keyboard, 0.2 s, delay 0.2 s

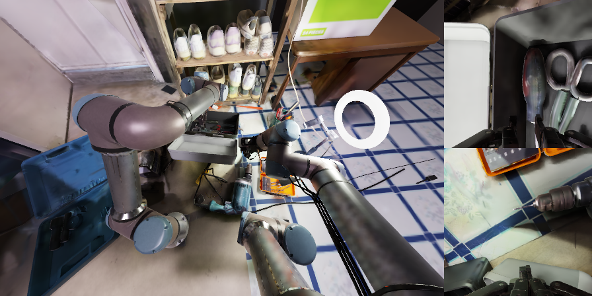R 106 617 315, -35 91 24, -47 5 -88, 0. L -144 676 524, -6 88 -47, 10 47 87, 26. Camera 770, -2 88 47, 100 3 0

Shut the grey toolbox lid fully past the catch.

L> d1 r10 x26
